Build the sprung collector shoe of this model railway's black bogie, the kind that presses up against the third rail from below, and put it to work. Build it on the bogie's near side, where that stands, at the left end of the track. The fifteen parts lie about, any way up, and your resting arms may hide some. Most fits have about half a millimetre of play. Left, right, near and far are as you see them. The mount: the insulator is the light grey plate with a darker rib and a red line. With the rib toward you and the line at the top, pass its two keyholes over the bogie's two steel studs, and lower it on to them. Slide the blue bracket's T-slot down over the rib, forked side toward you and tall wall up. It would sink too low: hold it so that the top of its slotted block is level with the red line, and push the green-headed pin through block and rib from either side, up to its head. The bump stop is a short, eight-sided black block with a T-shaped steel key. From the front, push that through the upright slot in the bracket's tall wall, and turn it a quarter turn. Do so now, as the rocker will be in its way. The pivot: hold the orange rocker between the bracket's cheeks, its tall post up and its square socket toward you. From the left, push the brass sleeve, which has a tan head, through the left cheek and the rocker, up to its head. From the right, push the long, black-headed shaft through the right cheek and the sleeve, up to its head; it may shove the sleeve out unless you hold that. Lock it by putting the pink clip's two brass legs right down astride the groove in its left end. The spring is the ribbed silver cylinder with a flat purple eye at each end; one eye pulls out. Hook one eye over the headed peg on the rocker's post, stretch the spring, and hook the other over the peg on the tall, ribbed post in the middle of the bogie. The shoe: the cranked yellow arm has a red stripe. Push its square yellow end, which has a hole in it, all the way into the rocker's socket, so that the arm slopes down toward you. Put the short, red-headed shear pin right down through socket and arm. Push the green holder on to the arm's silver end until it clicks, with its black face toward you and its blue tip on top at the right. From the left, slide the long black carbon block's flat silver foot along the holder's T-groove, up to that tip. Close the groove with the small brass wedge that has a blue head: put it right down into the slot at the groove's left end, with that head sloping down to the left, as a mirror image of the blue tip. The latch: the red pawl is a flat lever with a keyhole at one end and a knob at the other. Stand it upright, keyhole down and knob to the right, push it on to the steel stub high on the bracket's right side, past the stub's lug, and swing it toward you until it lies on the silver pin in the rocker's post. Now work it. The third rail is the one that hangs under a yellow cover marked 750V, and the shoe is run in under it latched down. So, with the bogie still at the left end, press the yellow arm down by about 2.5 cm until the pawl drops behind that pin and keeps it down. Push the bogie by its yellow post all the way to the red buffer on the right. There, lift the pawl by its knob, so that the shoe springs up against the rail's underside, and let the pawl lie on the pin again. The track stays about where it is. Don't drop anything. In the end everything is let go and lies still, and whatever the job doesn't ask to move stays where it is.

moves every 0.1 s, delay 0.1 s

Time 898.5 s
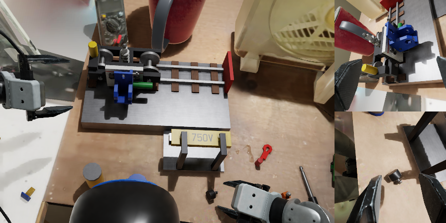C562 R540664291435565539530476592041e573608235 L464637336584540537503565424081e420627274

R505507495496503499500 L501497500
R506508495496503499500 L501497499
R506508495496503499500 L501497499
R506508495495502499500 L501497500
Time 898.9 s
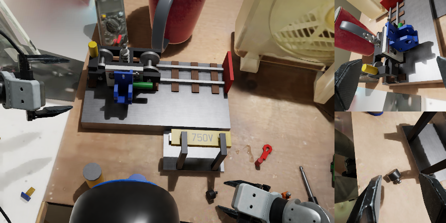C562 R540664291435565539531476592041e573608235 L464636336584539538503566425081e420627274

R506507496496502499500 L500498500
R505507496496502499500 L500498500
R504506496496502499500 L501497499
R505507495496502499500 L501498499
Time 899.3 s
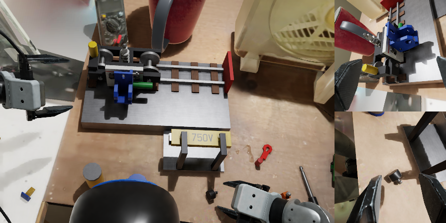C562 R540664291435565539530476592041e572608234 L464636336584539538503566425081e420627274

R506507496496503499500 L501498499
R511489493504504505540 L513503492507507505461
R517471490511504511540 L525507484513515510461
R517465491518500516527 L534512475518522515474
R512469494519495518507 L537513472519524515493
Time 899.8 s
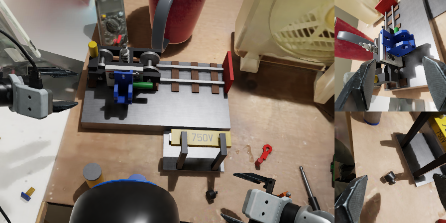C562 R542656290430555546533467588077e571609230 L469638333585542533491572431046e420627274

R509477500520490516500 L537512471519525515500
R510482504519489514500 L536512470519525515500
R508486511519487511500 L535512471519525515500
R507488516519487509500 L534512472519525515500
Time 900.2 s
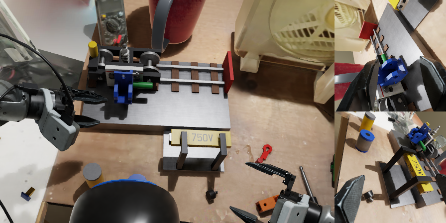C562 R543644292415524546528446579081e575619232 L481642324584552518460580456043e421628277

R504492521516488506500 L534511473520524515500
R501495523512489504500 L532512474520523515500e512505518
R497497525508491501500 L533513475521523515500e515506520
R494497527505492500500 L533513477521522515500
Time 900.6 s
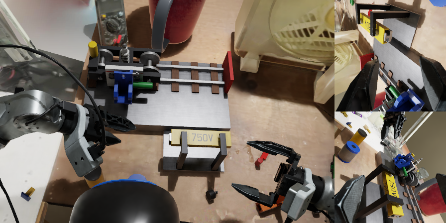C562 R542637300406505533518427565081e579627246 L494646314577563506437578492043e425628283

R489498529502493497500 L532513478523521515500
R485497533500494496500 L533515477522521514500
R479499537497496493500 L533518477522521513500
R475500541496498491500 L532519478522521512500
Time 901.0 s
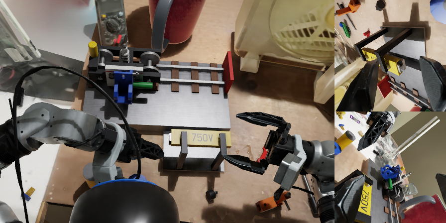C562 R536630310402502522511418556081e578632260 L507650305568573504429564531043e434629291

R470507549491501488500 L531519480523521511500
R468513556488504486500 L531519481523521511500
R469523559483506482500 L531520485524520511500
R473530559480507480500 L530521488524520511500
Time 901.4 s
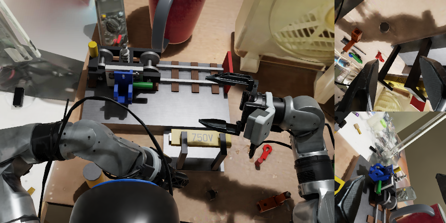C562 R523627327402512518501418557081e573634276 L519656296560580507437542565043e447628298

R480531546480506480500 L527522492524519511500
R487528535482505482500 L525522496524518512500e544500504
R498521519488504488500 L520520499521515510500e537501500
R504514510493504494500 L516517501519512509500
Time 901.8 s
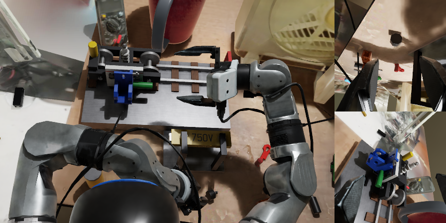C562 R514633341407533517488430571081e563632290 L530662290553584515454513588043e463626301

R507510504496503497500 L507510505512506505500
R505506503497502498500 L502505504506502503500
R505506503498502498500 L499502504
R504505502498502498500 L500502502
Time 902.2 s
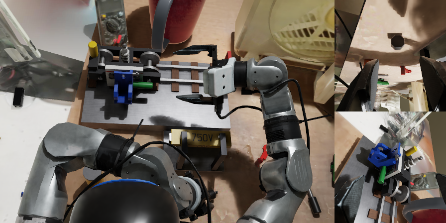C562 R514635343408536517487433573081e562632292 L533665291550584522461499592043e469626300

R503504501499502498500
R503504501498502498500
R504504502498502498500
R506505502498502498500
